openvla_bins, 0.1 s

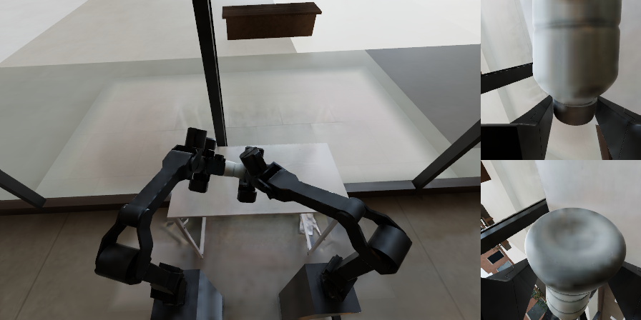R 9 40 768, -34 -13 93, -16 98 8, 55. L -120 19 785, 14 5 99, -18 98 -3, 34. Camera 845, -3 -63 -78

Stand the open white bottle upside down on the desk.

128 128 128 128 128 128 136 128 128 128 114 125 131 71
